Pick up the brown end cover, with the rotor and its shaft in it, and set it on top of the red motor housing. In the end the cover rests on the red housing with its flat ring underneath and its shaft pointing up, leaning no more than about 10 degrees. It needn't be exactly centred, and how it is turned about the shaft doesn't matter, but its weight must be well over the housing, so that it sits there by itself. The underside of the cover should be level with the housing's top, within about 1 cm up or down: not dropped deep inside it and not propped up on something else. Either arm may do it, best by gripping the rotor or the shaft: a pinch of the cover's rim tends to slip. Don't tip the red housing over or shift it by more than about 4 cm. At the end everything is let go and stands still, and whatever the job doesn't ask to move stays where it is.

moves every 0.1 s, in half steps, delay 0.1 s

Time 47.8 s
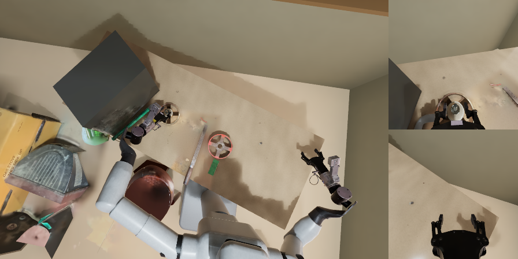C583 R659773254483558579597497523071e626760140 L458778313546564562580501440044e421691206

L502512504
L505510506
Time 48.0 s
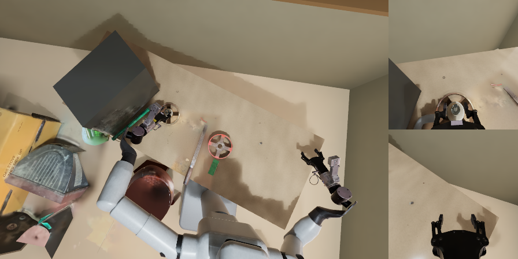C583 R659773254483558579597497523071e626760140 L458779313546564562580501440044e422692207

L504508504
L502504502
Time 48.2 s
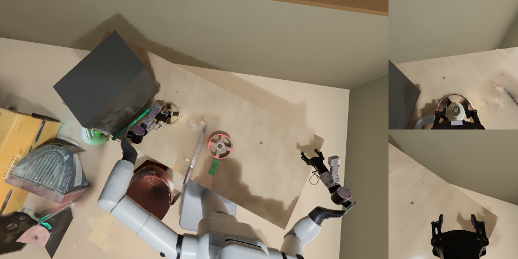C583 R659773254483558579597497523071e626760140 L458780314546564562580501440044e422692207

hold
hold
